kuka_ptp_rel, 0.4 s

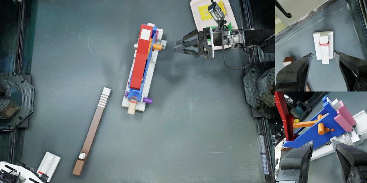R joints -43 -7 66 -49 -54 65, 128 -126 139, 7 97 -24, 73 -21 -65, 31. L joints -61 -5 36 1 57 56, -245 318 75, 0 -1 -100, 46 89 -1, 38. Camera -199 8 874, 24 0 -97, -4 -100 -1

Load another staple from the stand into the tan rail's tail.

R: GRIP(31.3)
L: PTP_REL {A1 0.16, A2 0.00, A3 0.25, A4 -0.06, A5 -0.32, A6 0.07}
L: GRIP(37.7)
